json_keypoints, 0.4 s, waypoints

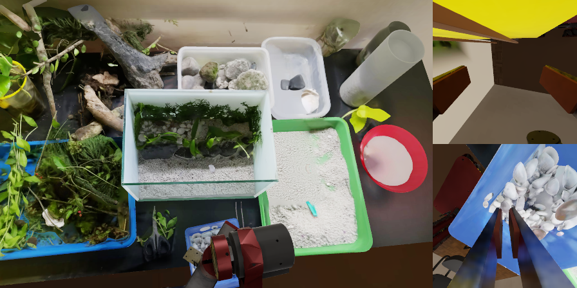R 365 -102 60, -12 0 -99, 78 -61 -10, 8. L 342 497 392, 29 0 -96, -96 -1 -29, 92. Camera 418 -54 780, 31 -12 -94, -8 -99 10
{"right": {"points": [379.5, -102.1, 179.1, 353.8, -93.6, 61.4, 375.4, -110.5, 58.7]}, "left": {"points": [307.6, 496.8, 507.1, 288.5, 496.7, 376.1, 395.5, 497.4, 408.1]}}

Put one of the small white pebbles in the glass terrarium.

{"right": {"points": [435.4, -101.4, 316.7, 429.6, -91.8, 196.7, 439.6, -111.7, 196.7]}, "left": {"points": [307.5, 496.5, 507.0, 288.6, 496.5, 376.0, 395.4, 497.5, 408.1]}}
